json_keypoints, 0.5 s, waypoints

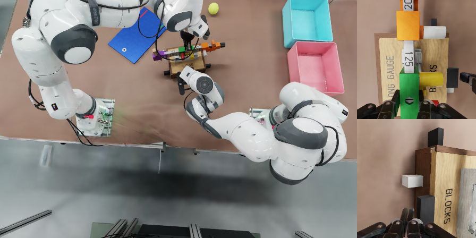R 220 -40 70, 49 12 -86, 84 22 50, 3. L 349 -3 158, -1 1 -100, -97 -24 0, 28. Camera -246 9 1035, 22 1 -98, 6 -100 0
{"right": {"points": [161.2, -53.9, 173.2, 210.5, -42.3, 63.8, 229.5, -37.3, 75.2]}, "left": {"points": [349.6, -4.2, 278.3, 325.2, -8.6, 158.5, 372.3, 2.8, 158.3]}}

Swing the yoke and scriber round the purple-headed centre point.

{"right": {"points": [161.1, -53.9, 173.1, 210.8, -42.2, 64.0, 229.1, -37.4, 75.0]}, "left": {"points": [347.0, -4.2, 277.3, 336.7, -5.0, 157.3, 356.2, -0.3, 157.3]}}
